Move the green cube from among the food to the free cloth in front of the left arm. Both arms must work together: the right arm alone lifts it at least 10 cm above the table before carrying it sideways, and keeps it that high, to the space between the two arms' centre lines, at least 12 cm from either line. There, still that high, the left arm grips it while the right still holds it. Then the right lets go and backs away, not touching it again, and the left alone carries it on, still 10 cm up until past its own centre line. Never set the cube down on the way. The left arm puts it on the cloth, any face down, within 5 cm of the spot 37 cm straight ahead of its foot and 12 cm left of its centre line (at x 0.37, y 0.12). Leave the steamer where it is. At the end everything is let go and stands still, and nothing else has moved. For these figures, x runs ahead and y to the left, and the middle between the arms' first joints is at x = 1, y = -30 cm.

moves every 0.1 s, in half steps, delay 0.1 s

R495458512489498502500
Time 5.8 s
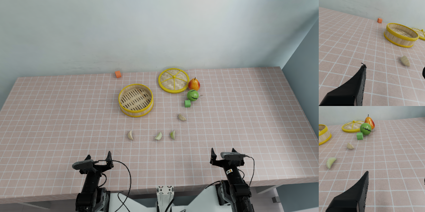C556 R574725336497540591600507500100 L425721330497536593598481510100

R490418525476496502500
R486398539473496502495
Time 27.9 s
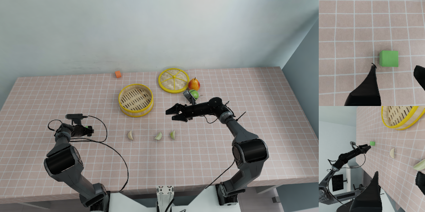C556 R509699370412547510548587508067 L394738371504588546600498496068

L496462495
L496460495
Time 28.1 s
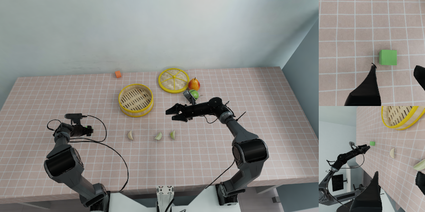C556 R509699370412547510548587508067 L394736370504589546600497496068

L496462495
L496464495
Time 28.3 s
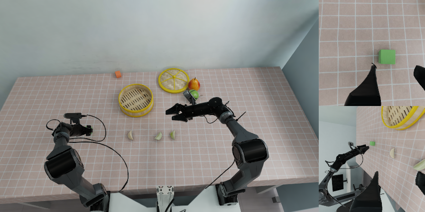C556 R509699370412547510548587508067 L394734370504589546600497496068

L496466495
L496466498
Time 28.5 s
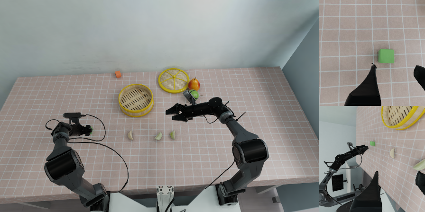C556 R509699370412547510548587508067 L394733370504589546600497496068

L496468498
L496474498
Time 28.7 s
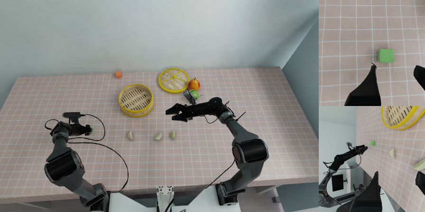C556 R509699370412547510548587508067 L394731369504589546600497496068

L497480500
L496482501
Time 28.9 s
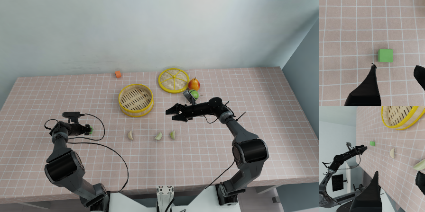C556 R509699370412547510548587508067 L394731369504589546600497496068

L496482501
L496482501
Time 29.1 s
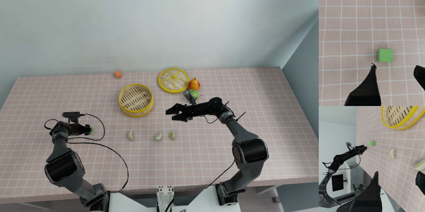C556 R509699370412547510548587508067 L394731369504589546600497496068

L498486501
L498492501
